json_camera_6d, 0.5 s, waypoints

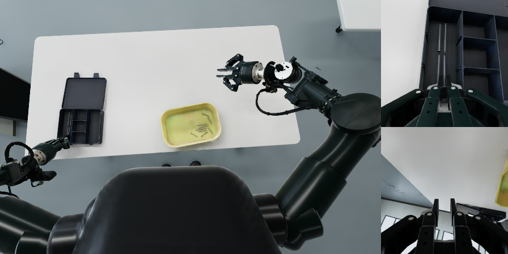R 116 -208 809, -66 -18 73, -16 98 9, 20. L -545 48 915, 10 -39 92, 99 -6 -13, 8. Camera 935, 0 -16 -99
{"right": {"position": [0.116, -0.208, 0.809], "rotation": [0.736, 0.061, 0.674, -0.164, 0.982, 0.091], "gripper": 0.020}, "left": {"position": [-0.545, 0.048, 0.915], "rotation": [-0.103, -0.921, -0.375, 0.990, -0.057, -0.131], "gripper": 0.008}}

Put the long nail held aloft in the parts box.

{"right": {"position": [0.116, -0.209, 0.809], "rotation": [0.739, 0.052, 0.672, -0.152, 0.984, 0.092], "gripper": 0.020}, "left": {"position": [-0.545, 0.047, 0.908], "rotation": [-0.102, -0.921, -0.377, 0.990, -0.057, -0.130], "gripper": 0.011}}
